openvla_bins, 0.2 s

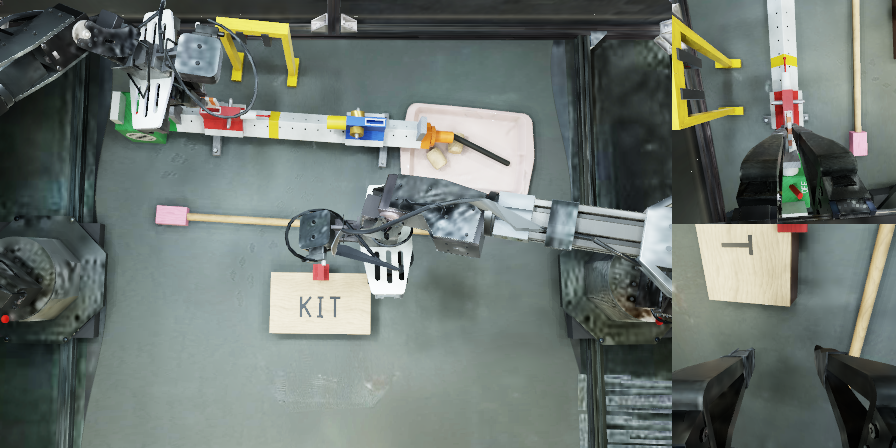R 71 58 786, 1 37 93, 1 -93 37, 42. L -192 -178 760, 41 13 90, -7 99 -12, 3. Camera 897, 1 -10 -99

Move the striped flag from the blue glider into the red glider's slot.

128 128 128 128 128 128 182 128 129 131 128 128 128 0
